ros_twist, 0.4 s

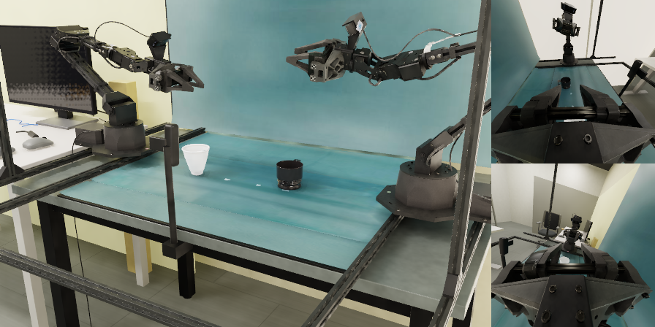R -6 -132 358, -9 99 13, 96 5 28, 47. L -5 173 259, -2 -98 -20, -100 3 -4, 42. Camera -1149 -686 511, 81 49 -32, 52 -86 -2

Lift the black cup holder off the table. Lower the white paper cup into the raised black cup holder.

right_twist: {linear: {x: -0.028, y: 0.092, z: 0.038}, angular: {x: 0.10, y: -0.44, z: 0.29}}
right_gripper: {position: 0.046}
left_twist: {linear: {x: -0.023, y: -0.005, z: -0.047}, angular: {x: 0.28, y: -0.11, z: -0.10}}
left_gripper: {position: 0.042}
